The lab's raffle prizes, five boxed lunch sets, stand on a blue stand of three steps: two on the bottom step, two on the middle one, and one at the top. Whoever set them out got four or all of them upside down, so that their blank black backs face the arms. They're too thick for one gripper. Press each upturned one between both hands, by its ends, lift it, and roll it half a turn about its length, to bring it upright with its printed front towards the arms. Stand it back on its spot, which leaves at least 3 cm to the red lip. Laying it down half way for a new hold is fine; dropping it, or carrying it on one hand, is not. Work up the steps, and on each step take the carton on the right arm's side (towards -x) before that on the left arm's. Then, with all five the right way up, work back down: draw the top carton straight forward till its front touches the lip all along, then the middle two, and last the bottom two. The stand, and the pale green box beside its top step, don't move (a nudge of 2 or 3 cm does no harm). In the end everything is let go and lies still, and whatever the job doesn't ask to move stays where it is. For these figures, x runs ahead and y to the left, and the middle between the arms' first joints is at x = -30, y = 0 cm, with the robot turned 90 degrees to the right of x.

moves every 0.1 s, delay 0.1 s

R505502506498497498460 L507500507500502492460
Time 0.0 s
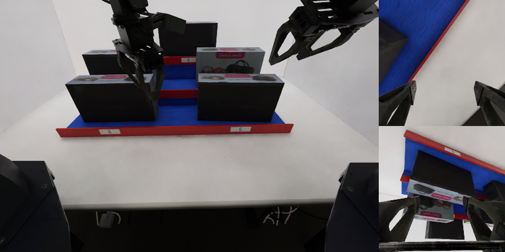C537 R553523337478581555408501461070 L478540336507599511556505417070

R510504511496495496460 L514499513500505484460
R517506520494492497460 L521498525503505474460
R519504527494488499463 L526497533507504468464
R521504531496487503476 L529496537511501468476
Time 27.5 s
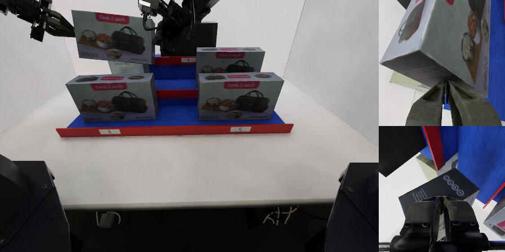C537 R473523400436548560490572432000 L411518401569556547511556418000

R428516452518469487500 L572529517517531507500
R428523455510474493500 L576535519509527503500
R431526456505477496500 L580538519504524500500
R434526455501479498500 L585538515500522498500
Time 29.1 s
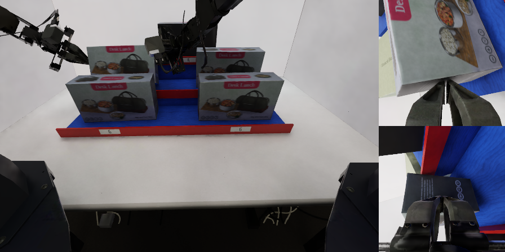C537 R472542407436553556528583453000 L409542407565564541476568431000

R512496506499504501500 L490496495499497499500
R522469512493507511500 L481472508498490503500
R530443516487510522500 L472447522498483508500
R548428527489507522500 L490435537496478505500
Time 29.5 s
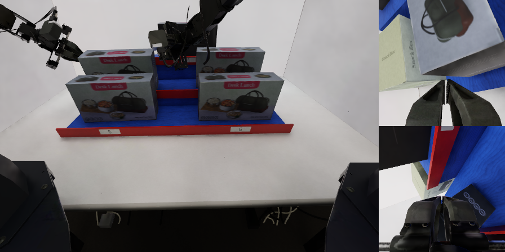C537 R477532412434549557514583445000 L405535410559568544481565426000

R561426535493503517500 L513436543494477498500
R570433541504496505500 L553451547491479488500
R574439544512491496500 L579462548488481481500
R575453542516488489500 L594474546486482477500
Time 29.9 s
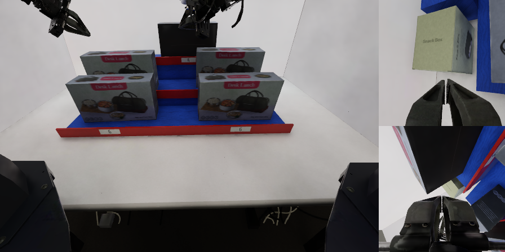C537 R498511423429542556505583445000 L412518423551569552508556418000

R574468541517488484500 L599487543484483474500
R558494533512491485500 L583495534487486478500
R544508525508494488500 L565497526490489482500
R520512513503496493500 L533499516495493490500
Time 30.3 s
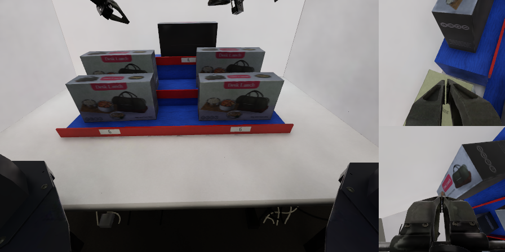C537 R525498437430543556528590465000 L448511437560562550540531414000

R504512506500498497500 L509502509499496495500
R497510502 L497502504
R497511502 L496503503
R496510501 L496505502
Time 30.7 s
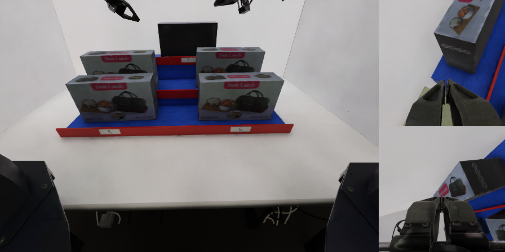C537 R527498439430545556531589467000 L452511439561560552543529415000

R495511501 L496505502
R496507500 L495505501
R497504500 L495503501
R497502499 L497502500
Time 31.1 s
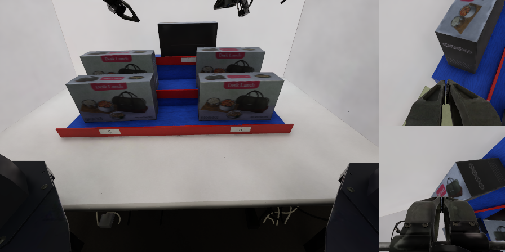C537 R527501439430546555531589466000 L451511439561560552544529415000

R498500500 L499503500
hold
hold
hold
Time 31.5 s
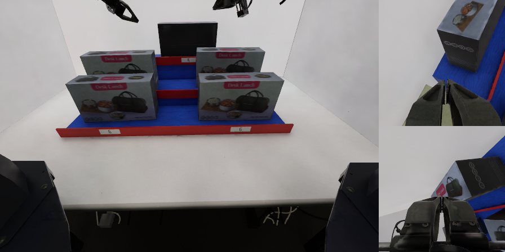C537 R527501439430545555531589466000 L450512439561560552545529415000

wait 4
R486502490494499501500 L490502490497502503500
R474503481489499501500 L478504481495503505500
R453508468482498499500 L459503468493504507500
R441513458478498497500 L444495459494504509500
R436519454478500495500 L439493454494503509500
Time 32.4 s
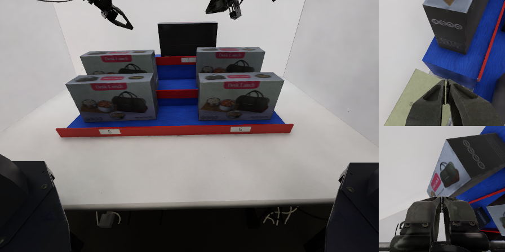C537 R517505433429553547529582450000 L443517432560567544539524411000

R439521456479502494500 L440495453493503508500
R443528458480504493500 L445501452492503507500
R446533460481505492500 L449505452491502506500
R447538462484506491500 L454513452490501503500
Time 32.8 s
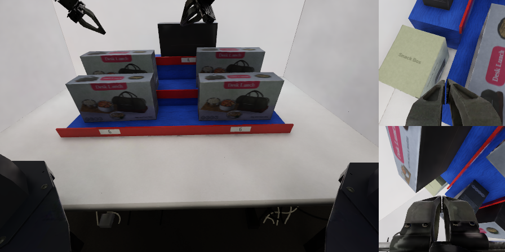C537 R494513418434567532529563428000 L422519416555576534533518407000

R448542463485507491500 L457520452489501502500
R460532472491506493500 L469521462490501500500
R472522481495504495500 L481517473492500499500
R490511494499502497500 L493507486496500499500
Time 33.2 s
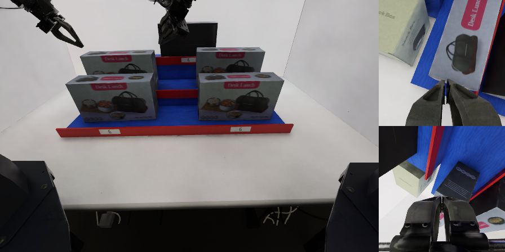C537 R474526404442578524527546416000 L407528401554581523533505406000

R501505501 L498501493
R504501504 L500499497
R504500504 L501498498
R504500504 L500497498
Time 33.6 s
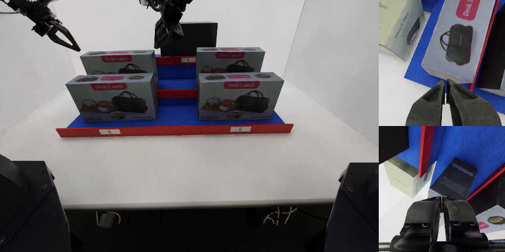C537 R473528404443579524528545415000 L407530399554581522533504406000

R505500504 L500497498
R503500503 L500498499
R503500502 L500497499
R503500502 L500498500
R502500501 L500498500
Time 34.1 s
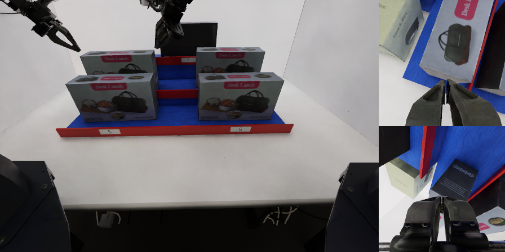C537 R474528404443579525527546415000 L407530399554581521532503405000

L500498500
L500498500
L500498500
hold
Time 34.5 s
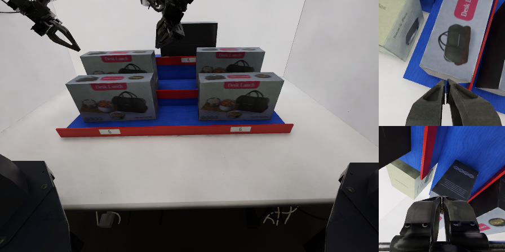C537 R474528405444579525527546415000 L407529399554581522532504405000

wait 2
R499517500 L500518501
R498536499 L501537501
R498550497 L502548501500501500500
R497553495 L504554500
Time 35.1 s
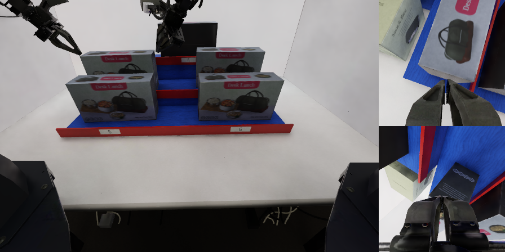C537 R474533405443578526527547416000 L407534399553581523532506405000

R497548495 L505550500
R498544495 L505547500
R496536493 L506539500
R496531493498499499500 L507533499497501499500
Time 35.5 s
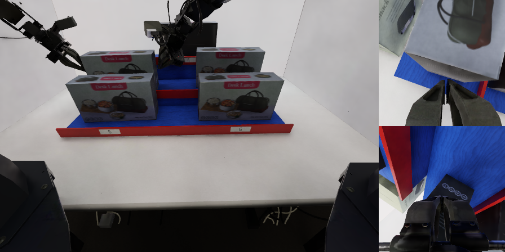C537 R474547406443578526526547416000 L407548399553581523532506405000

R484518484497497501500 L519521502498503497500
R471509474496495503500 L531512504498504495500
R464503473496493503500 L537508508498505494500
R460503474496492503500 L540508511498505494500
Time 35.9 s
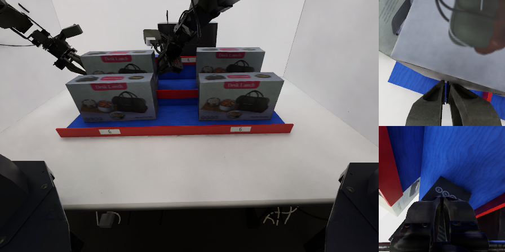C537 R472552404442578524527546415000 L409552400555580523531506405000

R460503483497491503500 L540508518498504495500
R459502489498491503500 L541507524498504495500
R460501488498491503500 L542506523498505496500
R461499486498491503500 L545506520498506496500
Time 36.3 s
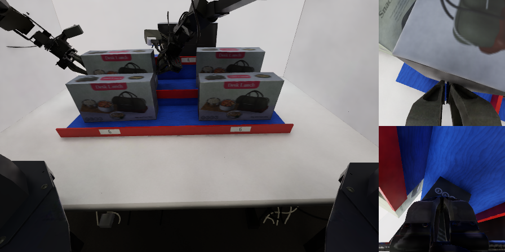C537 R470552409440577522528545416000 L408553405555580525535505406000

R463499480498492502500 L547505514498507496500
R465498476498494502500 L548504510499508496500
R480502484500496500500 L536506506498507499500
R494504494501498498500 L522509503498506501500
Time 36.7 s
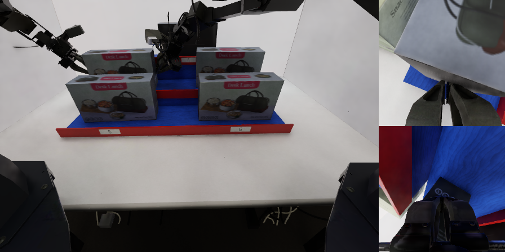C537 R470553411440577520530545416000 L407553407555580525536505407000

R504504497502502497500 L511509500498506502500
R514503499502506497500 L501509497498505501500
R515492501502505498500 L497502497498503501500
R513476505502504500500 L493496497
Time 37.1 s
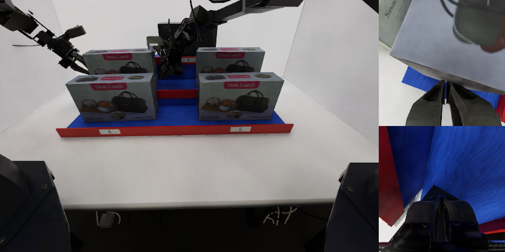C537 R473557411444580522529544415000 L407553406554581523532505405000

R516456506500504502500 L484484514503493499500
R522441508499506503500 L475474532508485499500
R531426512502504505500 L477465545511481497500
R539421515504501505500 L484461550511481496500
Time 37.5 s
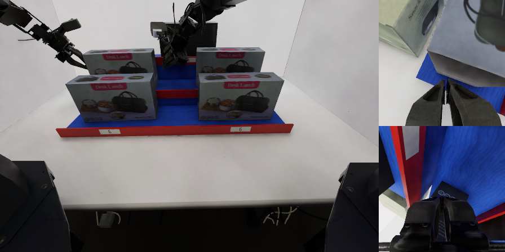C537 R478545413444579525524545414000 L403547412552579531541509409000

R547423519509497505500 L509462549510487495500
R551425523514494504500 L529465546508492495500
R554428527519492504500 L555467541506497494500
R555432527522490503500 L572469538505501494500
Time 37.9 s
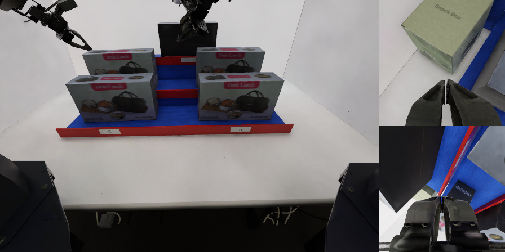C537 R497520421439572532528557423000 L406531429550572549557516419000

R554441528524490503500 L582471532504502493500
R553448529524491502500 L583473528503502492500
R551462530524493501500 L583474524503502491500
R548472530523494500500 L582474522504501491500
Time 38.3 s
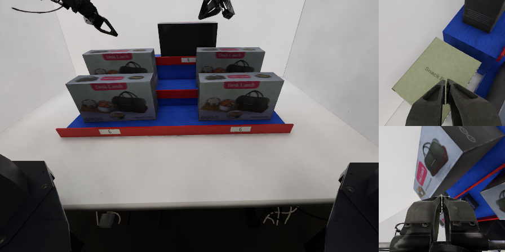C537 R517505432434562543536576446000 L434520438557565550556514418000

R544493531520495500500 L581477519503501491500
R541513532517496500500 L582479517503500491500
R529524525511498500500 L564484513503500492500
R520523518506499501500 L548488510503500494500
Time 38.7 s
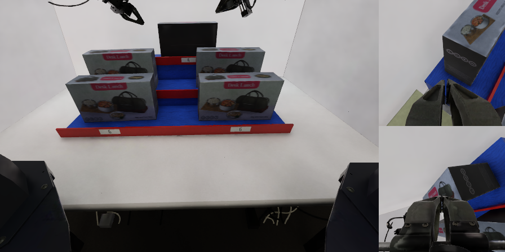C537 R531505441433553551540585466000 L458513442563558552557511418000

R507512509 L524495507501499496500
R500505503 L507499506
R497500501 L502502504
R497501500 L502501503
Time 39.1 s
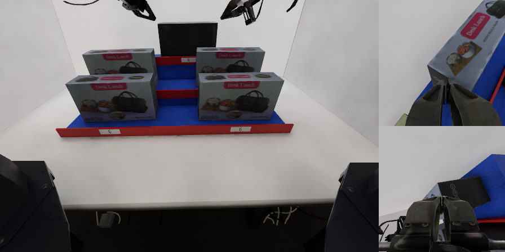C537 R536509445432551553540586469000 L467510444565555552557510418000

R497501500 L501501503
R497501500 L501502503
R498501500 L501501503
R498500500 L501501502
hold
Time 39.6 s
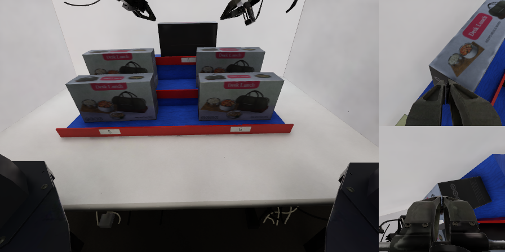C537 R536509445432550553540586469000 L467511444565554553558510419000

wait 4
R499502499
hold
hold
hold
R498519498500498497500 L502518500500504503500
R496538497499495495500 L503536499500507505500
R494546497498494495500 L504544498500508506500
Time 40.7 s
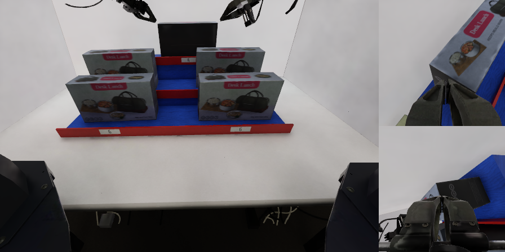C537 R535512445432551552542586471000 L467514445565555552556511418000

R495547497498494495500 L505543498500507505500
R496539497498495496500 L505535497499506504500
R497532497498496497500 L507530497498505503500
R472516490498493501500 L532515490499507499500
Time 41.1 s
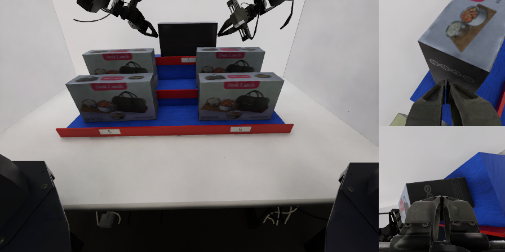C537 R534526444432555547548583473000 L467527445565559547549514414000

R448502483498490504500 L557501485500510496500
R404487463497484511500 L601488467498517489500
R359476443496477516500 L646477450497524483500
R364470445497478515500 L642472450497523485500
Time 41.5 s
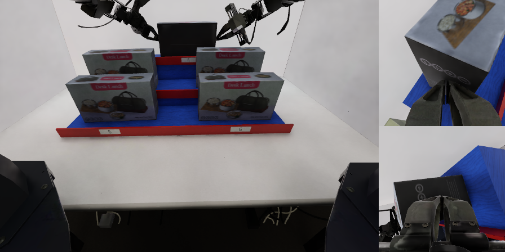C537 R532528444429553545546585472000 L469529445568556547549512414000

R365466444498478512500 L643470449498524488500
R367460441497479510500 L646461445498523490500
R368448438497481510500 L647450442497522490500
R368435431490484513500 L648438435490518486500
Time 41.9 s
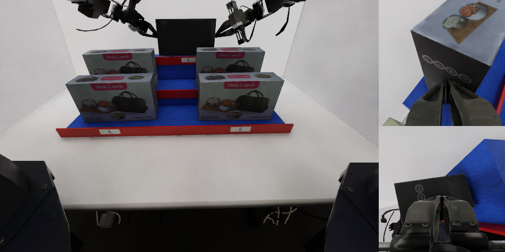C537 R530524443425549545537587468000 L468525445571552548554504416000

R367426426484487516500 L649431429484515483500
R366428421473492520500 L650432423474510478500
R365432416466494524500 L650437419466507475500
R365443417461496525500 L650448421461505473500
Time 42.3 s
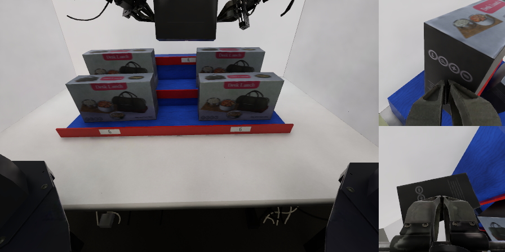C537 R530507438425546548508578438000 L468508439572548550568466435000

R365453420459496525500 L651457424459504472500
R365465427458496525500 L650470430458504473500
R365472432458496525500 L651476435458505473500
R365478434457496524500 L652479437458505473500
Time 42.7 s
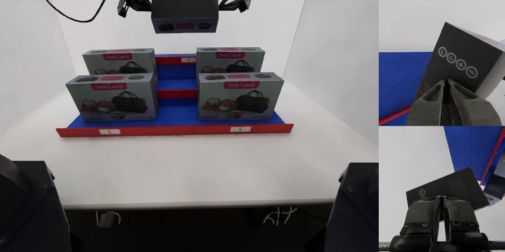C537 R530501435424544548469541414000 L468502436572547551563425481000

R365480434457496524500 L653479438459505473500
R365479434458495523500 L653480439459506473500
R365480434458495523500 L653479439459506473500
R363479434458495523500 L653480439458506473500
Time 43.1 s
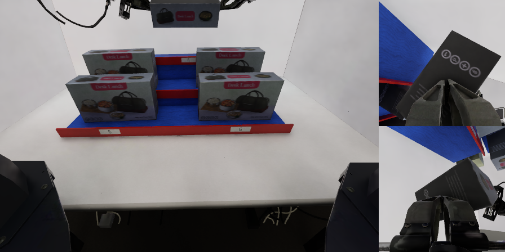C537 R530501435424544548439480423000 L468502435572547550529413541000

R363480434459495523500 L652481440459505474500
R363480434459495523500 L651482441459505474500
R362480434459495523500 L651483441459505474500
R362479434459495523500 L651483441459505474500
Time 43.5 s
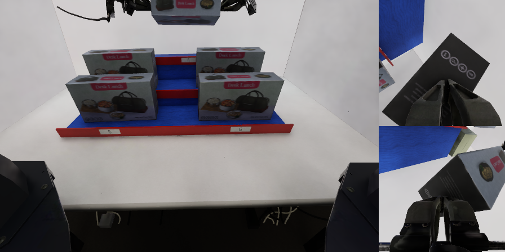C537 R531501435424544548438429467000 L469501435573547550481444581000

R362479434459495523500 L651484441458505474500
R361479434459495524500 L651485441458505475500
R361479434459495523500 L651486441458506475500
R361479434459496523500 L651487440458506475500
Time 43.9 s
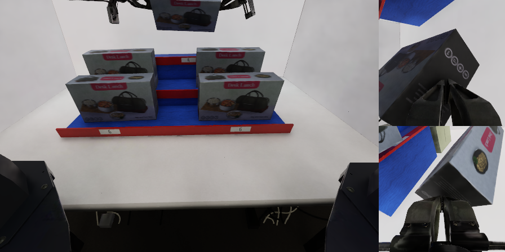C537 R531501435424544548465410527000 L469500436573546550443502582000

R362480434459496523500 L651488441458505475500
R362484439461495522500 L651494446459505476500
R363487445463495522500 L651499451460506476500
R364498456470492518500 L651512460467509480500
